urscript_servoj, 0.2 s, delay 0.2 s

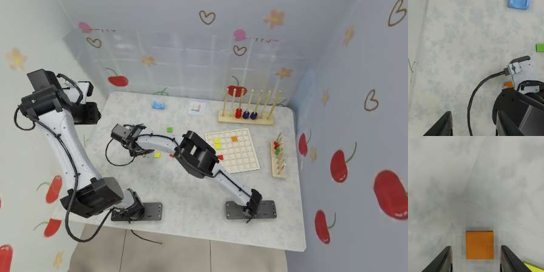R joints 64 138 116 -51 14 45, 274 232 40, 34 15 -93, 29 -96 -5, 37. L joints 30 78 101 -85 14 26, 260 331 325, 51 1 -86, 1 -100 -1, 34. Camera -168 -46 914, 50 0 -87, -1 -100 -1
servoj([1.1093, 2.4123, 2.0281, -0.8888, 0.2425, 0.7936]) # right
rq_move(158) # right
servoj([0.5151, 1.3550, 1.7559, -1.4900, 0.2427, 0.4492]) # left
rq_move(166) # left

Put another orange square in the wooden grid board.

servoj([1.1126, 2.4490, 2.0257, -0.8914, 0.2384, 0.7993]) # right
rq_move(157) # right
rq_move(170) # left
